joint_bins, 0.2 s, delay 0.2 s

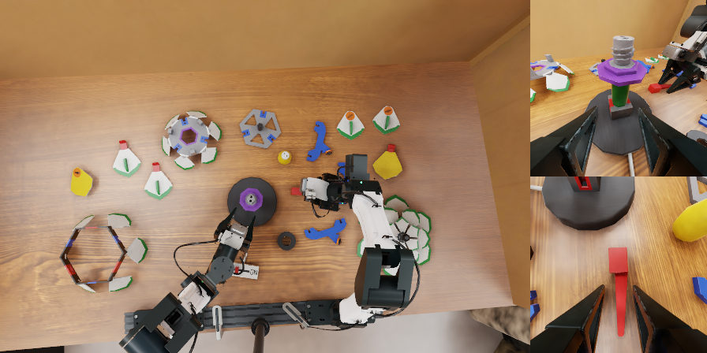R joints -5 115 67 -40 -36 -84, 353 -181 20, 9 59 -80, 98 -18 -2, 36. L joints -48 100 14 69 -20 -8, 290 21 79, 86 -42 -28, -43 -90 2, 53. Camera 271 -28 1115, 12 -2 -99, -4 -100 1

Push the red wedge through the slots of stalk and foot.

128 128 127 128 128 128 81 128 128 128 128 128 128 139
